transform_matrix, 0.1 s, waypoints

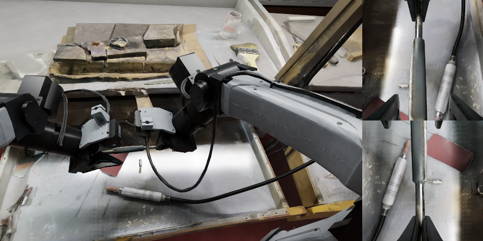R 283 -41 191, 2 51 -86, 100 -2 1, 7. L 280 64 188, -1 -74 -68, -100 0 2, 45. Camera 57 -2 622, 55 -20 -81, -20 -97 10
right matrix: 0.008 1.000 0.018 0.283 0.862 -0.016 0.506 -0.041 0.507 0.012 -0.862 0.191; gripper: 0.007
left matrix: 0.013 -1.000 -0.009 0.280 -0.677 -0.002 -0.736 0.064 0.736 0.016 -0.677 0.188; gripper: 0.045

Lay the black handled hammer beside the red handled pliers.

right matrix: 0.017 1.000 0.015 0.281 0.862 -0.022 0.506 -0.041 0.506 0.005 -0.863 0.191; gripper: 0.000
left matrix: 0.013 -1.000 -0.011 0.281 -0.678 -0.001 -0.735 0.064 0.735 0.017 -0.678 0.187; gripper: 0.000
